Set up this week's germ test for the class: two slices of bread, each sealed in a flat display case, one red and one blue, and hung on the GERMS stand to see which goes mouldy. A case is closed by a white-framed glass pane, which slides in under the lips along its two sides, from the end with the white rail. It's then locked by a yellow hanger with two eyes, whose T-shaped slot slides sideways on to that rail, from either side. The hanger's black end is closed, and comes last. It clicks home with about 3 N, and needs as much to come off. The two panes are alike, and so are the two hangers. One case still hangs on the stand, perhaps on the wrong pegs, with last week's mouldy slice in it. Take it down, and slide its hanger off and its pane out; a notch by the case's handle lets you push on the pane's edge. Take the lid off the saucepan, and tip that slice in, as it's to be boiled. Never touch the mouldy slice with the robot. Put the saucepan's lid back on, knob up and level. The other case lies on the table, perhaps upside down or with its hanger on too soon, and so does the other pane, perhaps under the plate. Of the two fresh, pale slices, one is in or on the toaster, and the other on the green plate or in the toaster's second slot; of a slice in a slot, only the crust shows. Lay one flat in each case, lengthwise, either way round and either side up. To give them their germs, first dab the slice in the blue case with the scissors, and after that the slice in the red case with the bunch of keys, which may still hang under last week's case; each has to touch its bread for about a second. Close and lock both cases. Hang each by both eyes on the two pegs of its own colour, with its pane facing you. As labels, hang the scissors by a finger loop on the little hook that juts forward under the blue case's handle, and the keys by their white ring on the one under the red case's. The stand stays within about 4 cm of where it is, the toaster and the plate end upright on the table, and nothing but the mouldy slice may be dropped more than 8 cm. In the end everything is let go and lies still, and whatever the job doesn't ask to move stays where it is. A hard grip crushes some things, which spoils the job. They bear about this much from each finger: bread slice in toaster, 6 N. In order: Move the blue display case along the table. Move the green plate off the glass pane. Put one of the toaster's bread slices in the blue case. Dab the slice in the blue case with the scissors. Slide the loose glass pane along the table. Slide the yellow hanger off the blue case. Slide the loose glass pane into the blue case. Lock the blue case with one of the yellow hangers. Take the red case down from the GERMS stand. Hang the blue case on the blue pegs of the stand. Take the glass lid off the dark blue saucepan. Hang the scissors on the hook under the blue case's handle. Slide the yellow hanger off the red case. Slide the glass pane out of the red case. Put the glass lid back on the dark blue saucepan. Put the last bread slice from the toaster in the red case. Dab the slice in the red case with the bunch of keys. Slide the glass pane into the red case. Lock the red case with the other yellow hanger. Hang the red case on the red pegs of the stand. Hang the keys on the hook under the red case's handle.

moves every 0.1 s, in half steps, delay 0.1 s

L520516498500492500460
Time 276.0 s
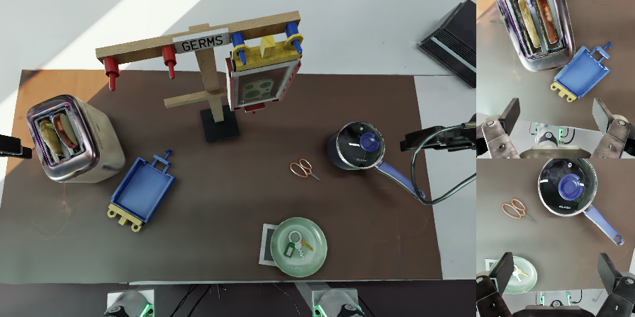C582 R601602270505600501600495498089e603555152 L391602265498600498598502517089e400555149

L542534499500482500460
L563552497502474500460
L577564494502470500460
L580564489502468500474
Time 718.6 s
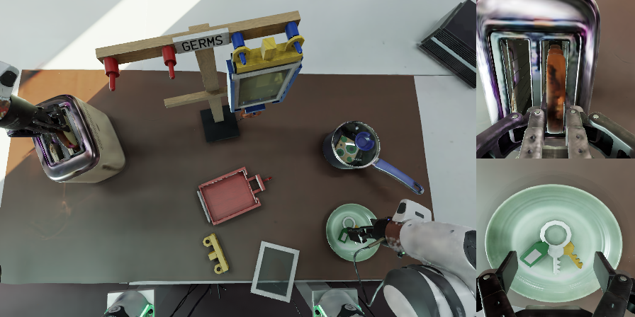C582 R608675218499600495595502530082e616555114 L380642292500600500589500546020e399564173

L500434496
L501422494
L501416494
L501414494
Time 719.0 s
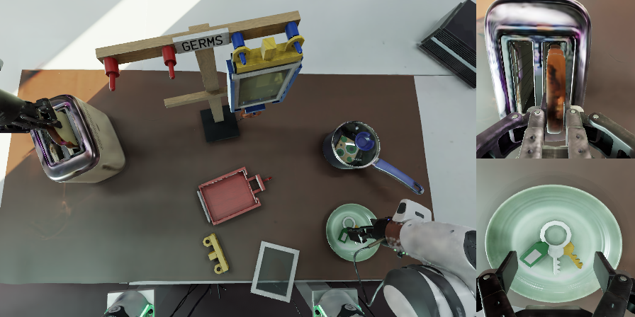C582 R608675218499600495595502530082e616555114 L380634292500600500589500546020e399564173

L500416496
L498418496
L498420498
L496420500
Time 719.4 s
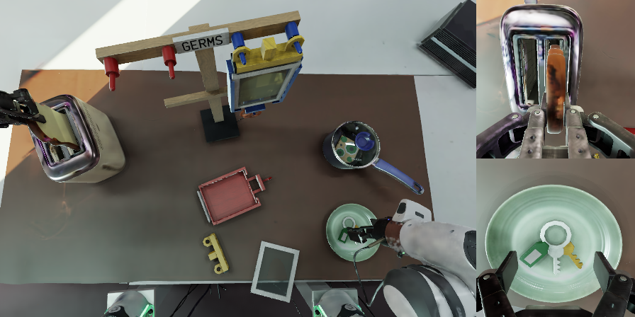C582 R608675218499600495595502530082e616555114 L380622292500600501589500546020e399564173

L498422500
L498422502
L510436483501500494500
L524450464503500488500
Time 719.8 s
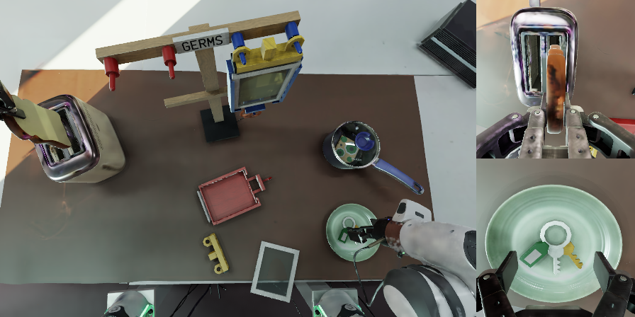C582 R608675218499600495595502530082e616555114 L381609290500600501589499546020e398564173

L530464447504500486500
L538468424504500482500
L546470406504500480500
L553472397506500481500
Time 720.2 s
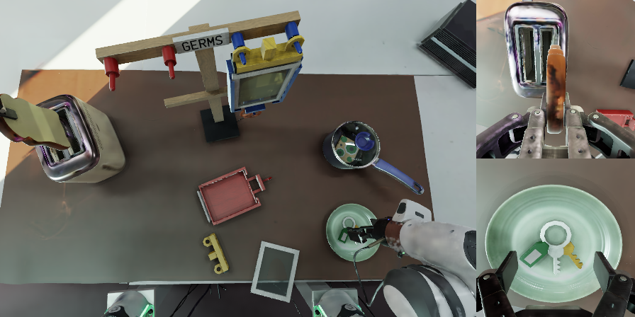C582 R608675218499600495595502530082e616555114 L385603286507600504589492545020e398561168

L543482416505500487500
L547484417505500487500
L549488421506500485500
L550490427506498485500
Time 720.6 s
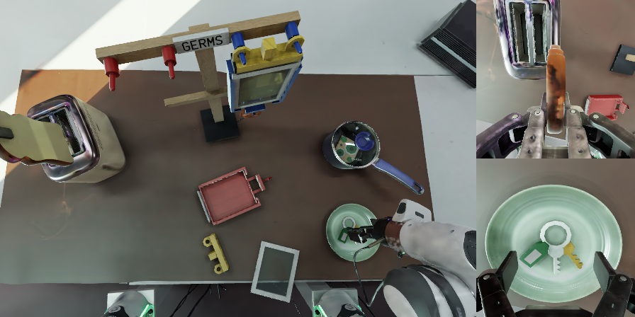C582 R608675218499600495595502530082e616555114 L391598275516599506588483544020e398556154

L544490432507498487500
L534494447505498492500
L531496453505498494500
L528496461503496494500
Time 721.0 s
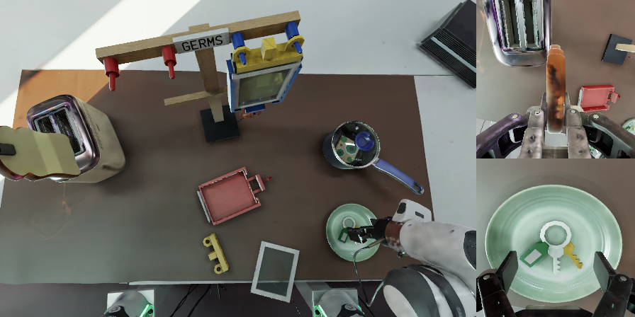C582 R608675218499600495595502530082e616555114 L396596267522597509588476542020e397554144

L528496467503496494500
L523496470502496496500
L521496472502496496500
L521496472502496496500
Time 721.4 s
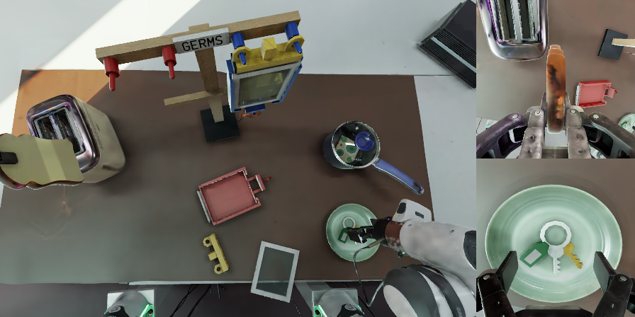C582 R608675218499600495595502530082e616555114 L399595263525596510587473541020e397554139

L521496474502496496500
L521494474502496496500
L519496478
L516498484
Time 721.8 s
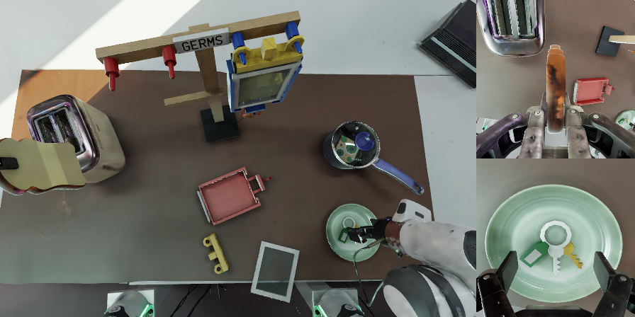C582 R608675218499600495595502530082e616555114 L400594260527596511587471541020e397554137

L513500487
L513500489
L513500491
L511500491
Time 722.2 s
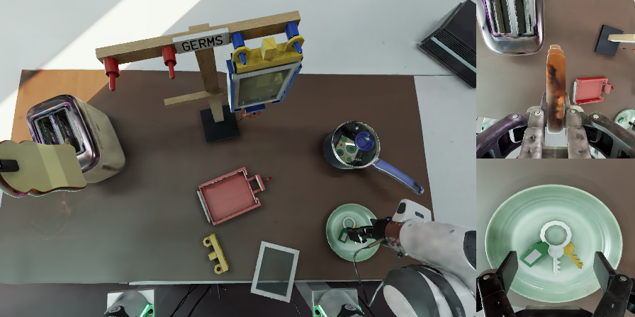C582 R608675218499600495595502530082e616555114 L400594260528595511586470541020e397553136

L509498491
L505498492
L499498494
L496500498
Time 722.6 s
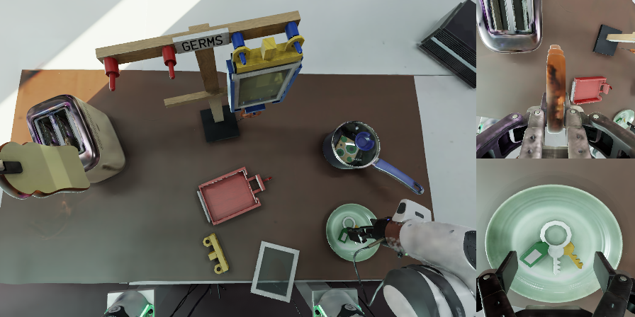C582 R608675218499600495595502530082e616555114 L402594259528595512586470542020e397553134

L494502501
L494502503
L494502503
L496502504
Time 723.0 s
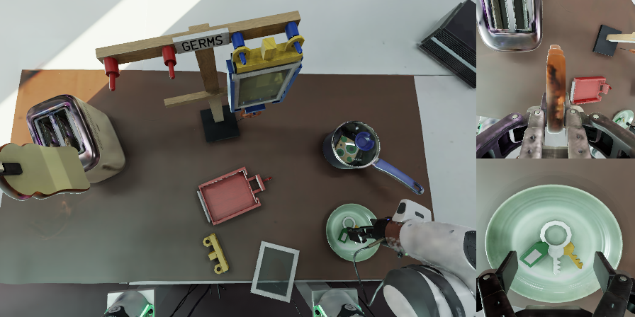C582 R608675218499600495595502530082e616555114 L402594258528595512585470542020e397553133

L496502504
L498502504
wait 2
L504504504e500500502
L521508506502506496500e502500502
L549516511503512490500e502500504
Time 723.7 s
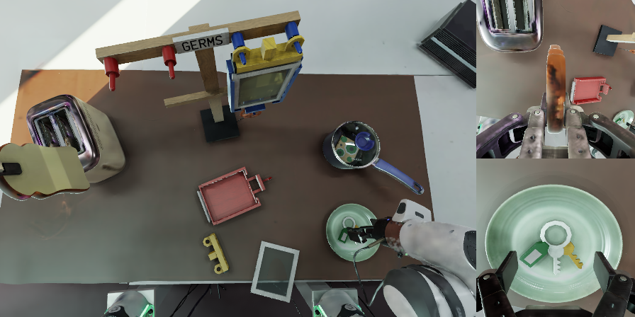C582 R608675218499600495595502530082e616555114 L402594258528595512585470542020e397553133

L583524513506520481500e502500504
L617530515509528471500e502500504
L643534516510532463500e502500504
L662538512513536457500e502500504
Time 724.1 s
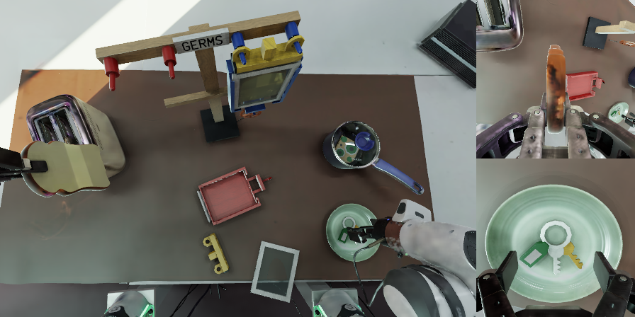C582 R608675218499600495595502530082e616555114 L414597260537592512586462534020e397553134

L674538507515536451500e502500504
L681540502516534449500e502500504
L684540494518530448500e502500502
L680540487518524446500e502500502
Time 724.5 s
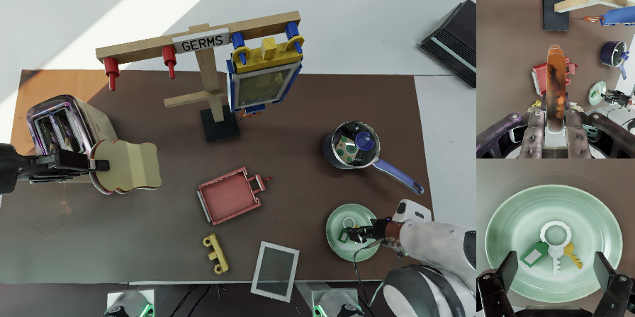C582 R608675218499600495595502530082e616555114 L440603261559580510578440517020e398553134

L671542482518518446500e504500500
L655548479516510447500e504500500
L640554475515504451500e504500500
L622564473513498455500e502500500
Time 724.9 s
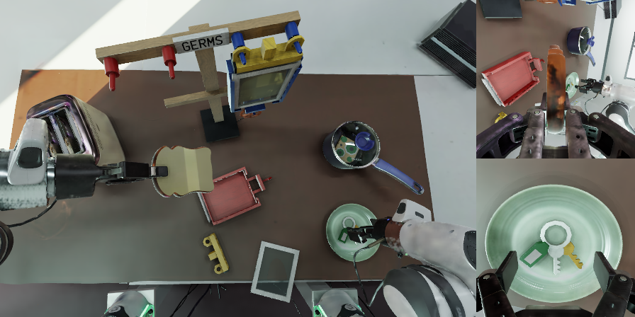C582 R608675218499600495595502530082e616555114 L467611259579560509560420505020e399553134

L604572469510492461500e502500500
L584582467507486469500e502500500
L566590465505482476500e502500498
L549596461502478482500e502500498
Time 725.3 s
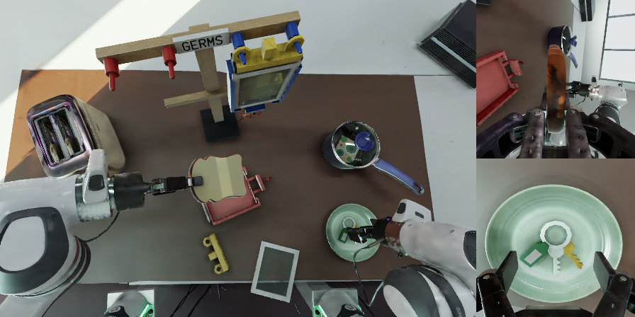C582 R608675218499600495595502530082e616555114 L483624254588544516544410505020e400553135

L535600458501478488500e502500498
L521600454501478494500e502500498
L511596451498480498500e500500498
L503588452498482500500e500500498
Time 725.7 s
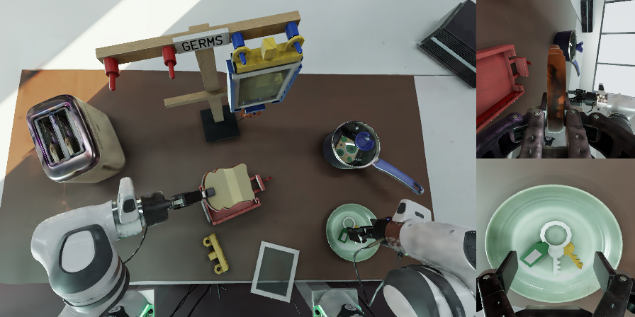C582 R608675218499600495595502530082e616555114 L487642247588541526539409511020e401553134

L499576456498484502500e500500498
L496562463500486502500e500500498
L497544472500490502500e498500498
L502524482502494500500e498500500
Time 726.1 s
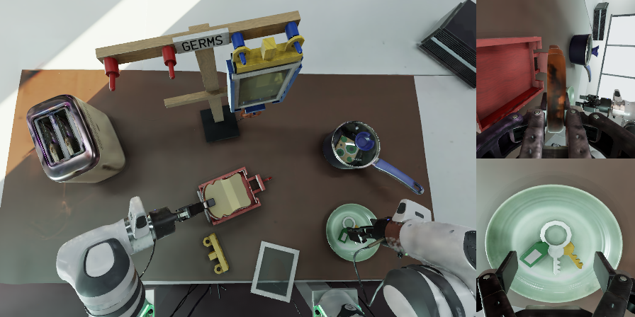C582 R608675218499600495595502530082e616555114 L485657239583545532542411518020e402553134

L507504493e498500500
L510490501504498496500
L513484505504498496500
L513484505505498494500
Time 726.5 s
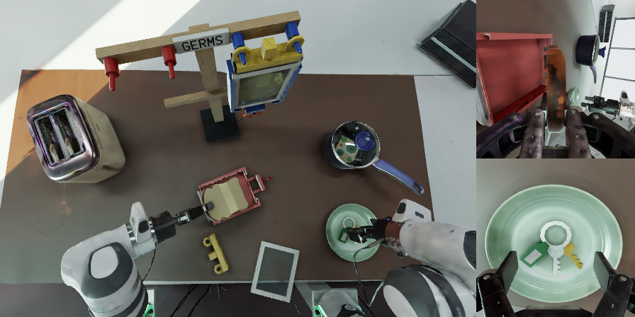C582 R608675218499600495595502530082e616555114 L484660237582547533543411519020e402553134

L513482505505498494500
L513482505505500494500
L511484505504500496500
L510486505
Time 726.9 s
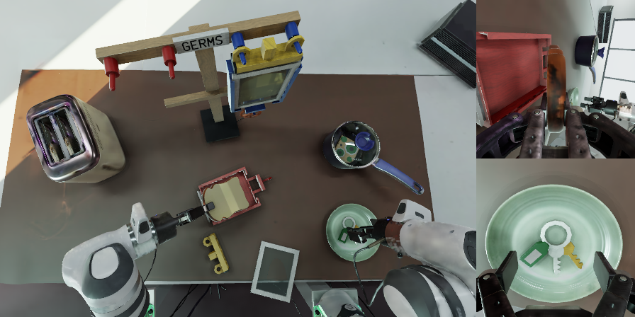C582 R608675218499600495595502530082e616555114 L485659237582546533542411518020e402553134

L505486507
L501490506
L497494506
L498496504
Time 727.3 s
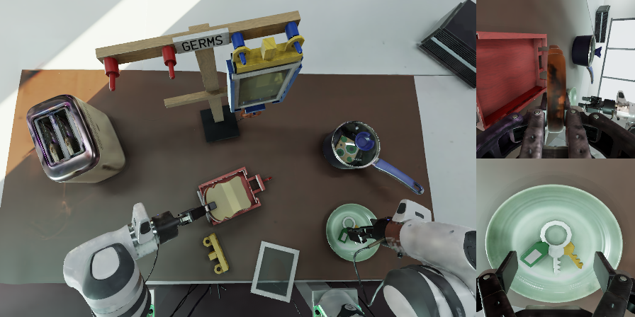C582 R608675218499600495595502530082e616555114 L486658238583544534541410517020e402553134

hold
hold
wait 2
L504516500500502498500
L510532503502504496500
